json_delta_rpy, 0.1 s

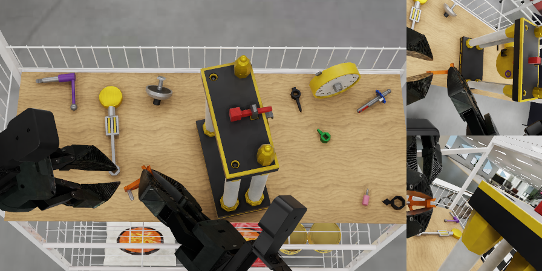R 504 107 148, 75 63 -21, 24 -55 -80, 12. L 501 163 164, 21 -66 -72, -96 -29 -1, 19. Camera 238 30 1025, 35 0 -94, 1 -100 0

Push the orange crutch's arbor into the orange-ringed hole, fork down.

{"right": {"position": {"x": -6.3, "y": -0.7, "z": 11.4}, "rotation": {"roll": -0.5, "pitch": -0.6, "yaw": 2.9}, "grip": 0.04}, "left": {"position": {"x": 0.4, "y": 0.3, "z": -0.3}, "grip": 0.23}}
